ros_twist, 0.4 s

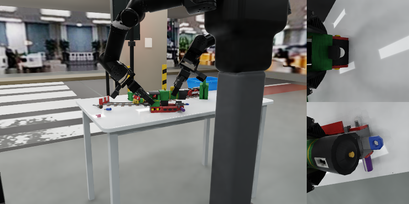R 305 149 88, -14 59 -80, -87 30 38, 50. L 346 266 53, -24 -67 -70, 94 -33 0, 62. Camera -729 828 344, 86 -46 -23, -47 -88 0

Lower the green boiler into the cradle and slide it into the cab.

right_twist: {linear: {x: 0.000, y: -0.001, z: -0.031}, angular: {x: 0.00, y: 0.00, z: 0.00}}
right_gripper: {position: 0.007}
left_twist: {linear: {x: 0.001, y: 0.000, z: 0.000}, angular: {x: 0.00, y: 0.00, z: 0.00}}
left_gripper: {position: 0.020}
